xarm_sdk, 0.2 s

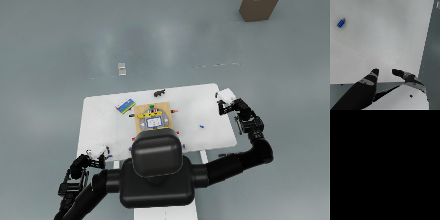R 485 -420 178, 29 24 -93, 92 19 33, 25, tips -3 143 198, -3 171 212, -20 118 166, -41 123 160, -62 131 156. L 213 330 30, -4 -37 -93, 98 -19 3, 20, tips 13 120 201, 15 162 215, 27 115 170, 49 119 164, 70 124 158. Camera -108 -35 1151, 49 -3 -87, -8 -100 -1
right.set_servo_cartesian([485.1, -419.7, 177.6, 160.3, -9.4, 104.8])
right.set_gripper_position(230)
right.move_thumb(-3.3, 143.1, 197.6)
right.move_index(-2.9, 170.9, 211.6)
right.move_middle(-19.5, 118.0, 166.2)
right.move_ring(-41.2, 123.4, 160.2)
right.move_little(-62.4, 131.0, 156.1)
left.set_servo_cartesian([212.9, 329.7, 29.7, 178.0, 21.6, 78.2])
left.set_gripper_position(176)
left.move_thumb(13.4, 120.4, 200.8)
left.move_index(14.5, 161.8, 215.3)
left.move_middle(26.8, 115.4, 169.8)
left.move_ring(48.8, 119.4, 163.8)
left.move_little(70.2, 124.5, 157.8)

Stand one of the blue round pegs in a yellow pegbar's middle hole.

right.set_servo_cartesian([486.6, -430.8, 175.6, 160.7, -9.5, 103.8])
right.set_gripper_position(281)
right.move_thumb(-3.3, 143.8, 197.1)
right.move_index(-2.9, 170.6, 211.6)
right.move_middle(-19.5, 118.0, 166.1)
left.set_servo_cartesian([213.9, 330.9, 24.8, 177.9, 21.6, 78.4])
left.set_gripper_position(156)
left.move_thumb(13.4, 120.2, 200.9)
left.move_index(14.5, 161.9, 215.3)
left.move_ring(48.7, 119.4, 163.7)
